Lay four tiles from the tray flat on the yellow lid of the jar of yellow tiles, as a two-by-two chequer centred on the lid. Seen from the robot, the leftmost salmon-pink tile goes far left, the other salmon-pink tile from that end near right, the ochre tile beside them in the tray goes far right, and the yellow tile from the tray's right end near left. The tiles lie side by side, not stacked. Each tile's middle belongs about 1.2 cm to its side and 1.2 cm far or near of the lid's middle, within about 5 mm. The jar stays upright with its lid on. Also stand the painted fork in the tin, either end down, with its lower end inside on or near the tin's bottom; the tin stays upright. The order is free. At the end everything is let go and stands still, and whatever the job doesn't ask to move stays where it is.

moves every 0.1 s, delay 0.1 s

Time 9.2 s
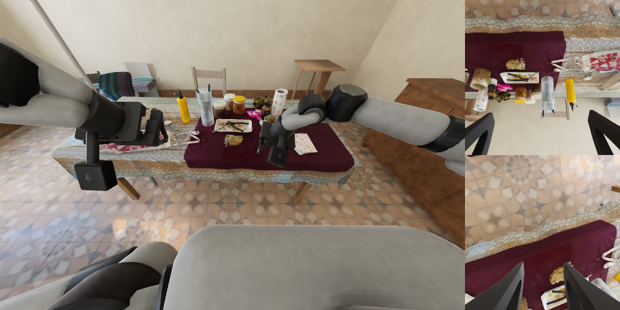C546 R525590335474596512406472520037e612538277 L452554314505584555400503506090e411554233

R487510487502495494500e490481508
R490511487503495494500e491481506
R494511487503496494500e491482505
R497511487503496494500e492482504
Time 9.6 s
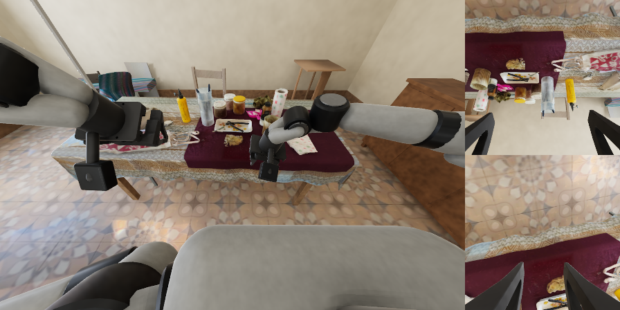C546 R520596327482598512403481513037e609531280 L452554314505584555400503506090e411554233

R500512489503496494500e492483503
R502512490503496494500e492484503
R504510491503496494500e492485502
R505509492503497494500e493486501
